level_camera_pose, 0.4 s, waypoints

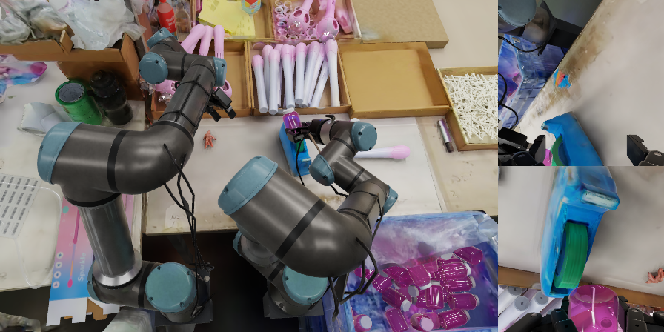R 183 992 622, -45 72 52, -83 -14 -53, 53. L -42 949 628, 62 67 -41, -56 74 37, 88. Camera 1146, 3 90 44, 100 -3 0
R546748405455572552417486447053 L489737407562567459444574537088

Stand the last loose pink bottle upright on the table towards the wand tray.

R510756396437565543443499418012 L489737407562567459444574536088
